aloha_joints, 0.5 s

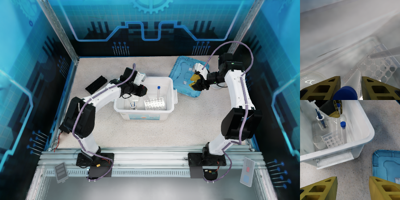R joints -7 95 91 -72 -50 -72, 346 -216 252, 24 75 -62, 95 -31 0, 33. L joints -29 101 72 -25 15 -8, 376 48 127, 39 -49 -78, -49 -83 28, 21. Camera -165 2 959, 50 0 -87, 0 -100 0
[-0.505, 1.758, 1.256, -0.428, 0.254, -0.146, 0.22, -0.115, 1.654, 1.582, -1.260, -0.872, -1.253, 0.35]

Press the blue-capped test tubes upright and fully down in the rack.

[-0.585, 1.709, 1.287, -0.484, 0.101, -0.127, 0.22, -0.115, 1.654, 1.582, -1.260, -0.872, -1.253, 0.36]
